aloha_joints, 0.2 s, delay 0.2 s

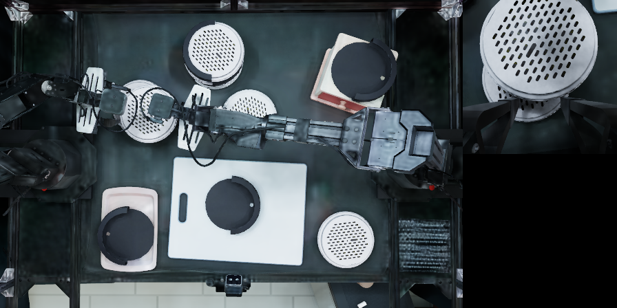R joints -10 36 -15 -8 37 12, 123 132 49, 15 48 -86, -96 28 -2, 5. L joints 58 -21 59 -27 47 83, 143 296 59, -8 -37 -93, -99 16 2, 50. Camera 2 -5 867, 3 1 -100, 0 -100 -1
[1.007, -0.374, 1.023, -0.470, 0.820, 1.455, 0.81, -0.174, 0.632, -0.262, -0.131, 0.650, 0.202, 0.08]

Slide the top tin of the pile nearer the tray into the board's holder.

[0.634, -0.436, 1.010, -0.406, 0.719, 1.047, 0.81, -0.103, 0.451, -0.042, -0.169, 0.559, 0.273, 0.06]
